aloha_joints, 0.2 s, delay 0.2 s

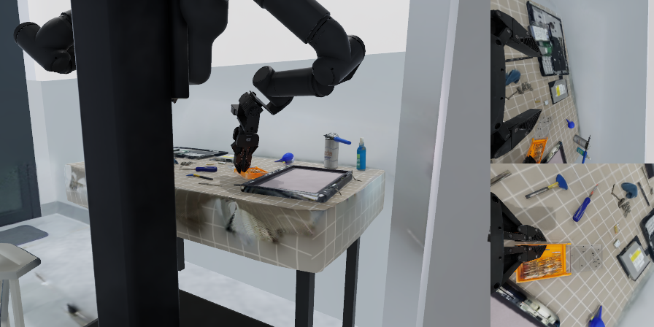R joints -21 -46 67 -128 -66 58 -39, 233 -39 29, 27 34 -90, 79 -61 1, 9. L joints 56 7 46 -160 24 48 -34, 266 335 257, 80 -20 -57, -24 -97 0, 108. Camera -715 -698 253, 81 55 -18, 56 -83 0
[0.969, 0.115, 0.803, -2.796, 0.415, 0.831, -0.595, 1.00, -0.363, -0.801, 1.163, -2.236, -1.158, 1.004, -0.673, 0.09]

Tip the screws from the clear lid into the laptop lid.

[0.969, 0.115, 0.803, -2.796, 0.415, 0.831, -0.595, 1.00, -0.358, -0.800, 1.175, -2.221, -1.138, 0.991, -0.657, 0.09]
